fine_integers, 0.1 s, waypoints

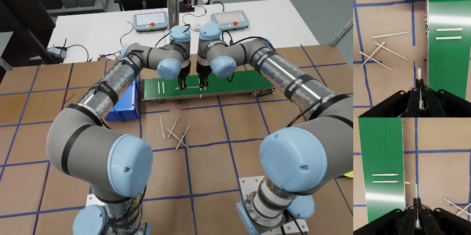R 564 -116 211, 0 -1 -100, -100 0 0, 4. L 563 -12 214, 0 0 -100, 100 0 0, 5. Camera 9 54 946, 46 -3 -89, -10 -100 -2
56392,-11573,21148,22207,-22174,117,375,56322,-1151,21420,22242,22170,92,524

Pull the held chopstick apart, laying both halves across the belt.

56332,-12185,21244,22282,-22134,9,0,56345,-420,21338,22174,22270,71,2
